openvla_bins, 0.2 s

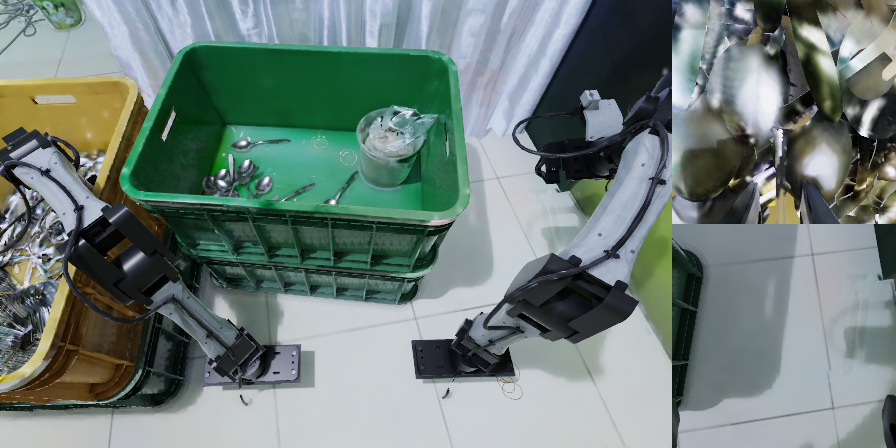R 421 -104 657, 2 0 100, 100 -7 -2, 98. L -497 -13 782, -11 38 92, 56 -74 37, 21. Camera 941, -2 -48 -87

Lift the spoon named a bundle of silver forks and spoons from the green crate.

108 122 118 138 132 102 255 125 118 109 142 126 135 57
